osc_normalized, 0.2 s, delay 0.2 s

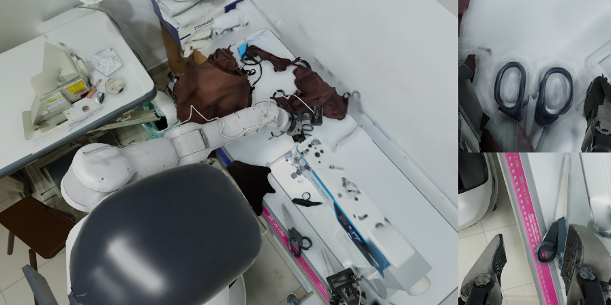R 356 -301 133, 12 52 -84, 97 -24 -1, 50. L 666 158 18, 64 -39 -66, -58 -81 -9, 89. Camera 128 -78 1167, 20 28 -94, 82 -58 0

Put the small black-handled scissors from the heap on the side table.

[0.000, 0.000, 0.000, 0.000, 0.000, 0.000, 0.16, 0.001, -0.002, 0.003, 0.000, 0.000, 0.000, 0.17]
